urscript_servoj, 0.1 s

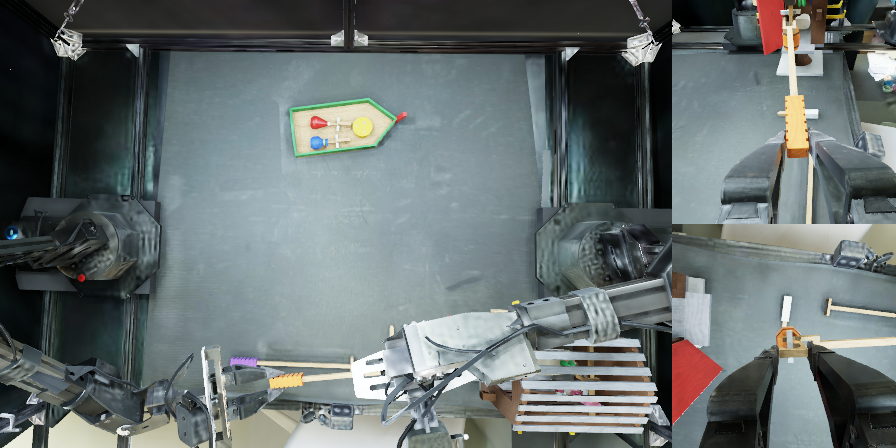R joints 14 8 -6 24 85 -86, -183 -93 235, -40 -7 -91, -17 99 -1, 20. L joints -58 7 41 -82 -65 44, -211 103 176, 15 -96 -23, -99 -15 -1, 16. Camera -6 -1 870, 7 2 -100, 2 -100 -2
servoj([0.2389, 0.1441, -0.1015, 0.4270, 1.4904, -1.5089]) # right
rq_move(172) # right
servoj([-1.0104, 0.1256, 0.7166, -1.4365, -1.1420, 0.7729]) # left
rq_move(190) # left

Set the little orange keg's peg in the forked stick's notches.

servoj([0.2339, 0.1520, -0.1153, 0.4260, 1.4974, -1.5004]) # right
rq_move(255) # right
rq_move(255) # left
